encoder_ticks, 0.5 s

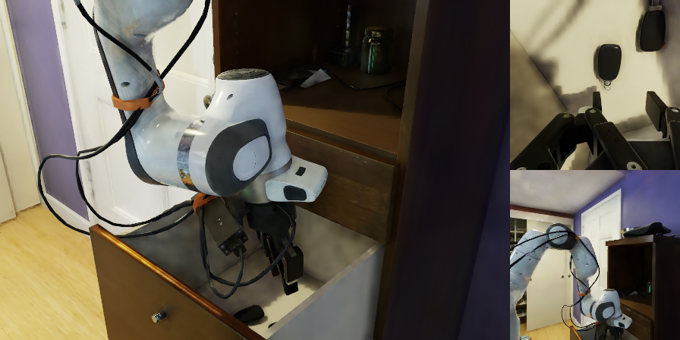R joints -14 27 0 -136 -25 173 33, 523 -104 -15, 17 -10 -98, 36 93 -3, 46. Camera 28 -562 512, 61 65 -45, 73 -69 0
1893,2356,2048,497,1765,4016,2425,46

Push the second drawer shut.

1811,2063,2165,371,1956,3819,2250,47
